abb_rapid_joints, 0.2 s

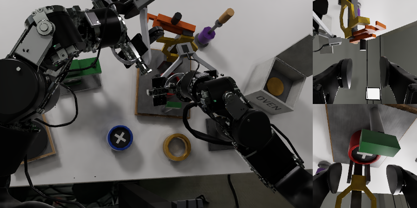R joints 23 4 -45 94 12 -31 -81, 321 -2 87, 47 8 -88, -17 98 0, 80. L joints -41 -45 37 97 -65 -30 43, 377 93 259, 47 -75 -47, 85 53 0, 45. Camera 145 200 707, 17 -25 -95, -2 -97 25
T_ROB_R: MoveAbsJ [23.2,3.9,-45.1,94.4,12.4,-31.2,-80.8], vmax, fine, tool0;
T_ROB_R: g_MoveTo 79.8;
T_ROB_L: MoveAbsJ [-40.6,-45.2,37.2,97.2,-64.6,-29.8,42.9], vmax, fine, tool0;
T_ROB_L: g_MoveTo 45.0;

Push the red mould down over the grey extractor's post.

T_ROB_R: MoveAbsJ [20.9,3.7,-45.3,89.7,14.1,-30.1,-77.0], vmax, fine, tool0;
T_ROB_R: g_MoveTo 79.1;
T_ROB_L: g_MoveTo 45.3;
